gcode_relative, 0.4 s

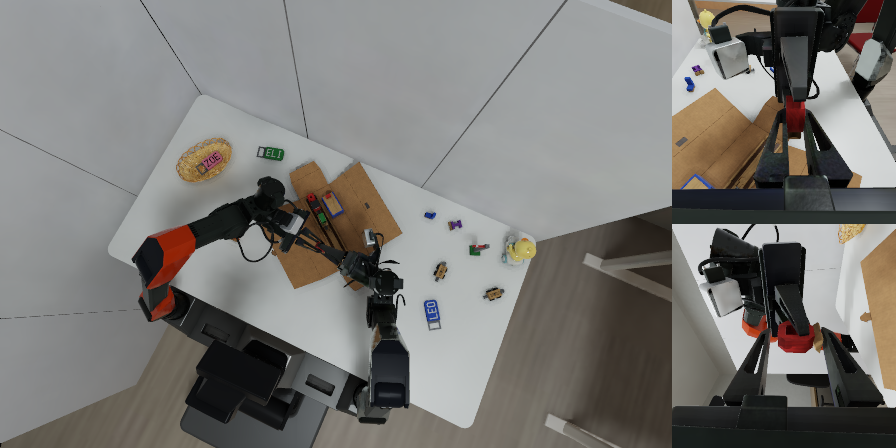R 322 -47 206, 9 100 4, -7 5 -100, 46. L 324 -39 204, -10 -96 -27, -99 8 7, 13. Camera 224 -130 1103, 19 8 -98, 41 -91 0

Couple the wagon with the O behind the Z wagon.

T1 G91 G1 X-1.7 Y-27.7 Z-0.4 A-0.1 B0.3 C0.2 S46.8
T2 G91 G1 X0.0 Y0.0 Z0.0 A0.0 B0.0 C0.0 S1.5
